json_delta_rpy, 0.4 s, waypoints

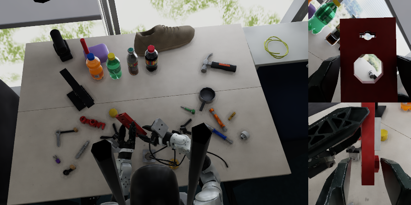R 300 40 132, 44 83 -35, 84 -52 -16, 35. L 327 95 144, 97 -15 19, -24 -61 76, 64. Camera -27 12 1047, 44 -3 -90, -8 -100 -1

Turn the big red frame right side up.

{"right": {"position": {"x": 2.2, "y": 2.4, "z": -1.6}, "rotation": {"roll": 0.0, "pitch": 0.0, "yaw": -0.6}, "grip": 0.00}, "left": {"position": {"x": 0.0, "y": 0.1, "z": 0.1}, "grip": 0.28}}
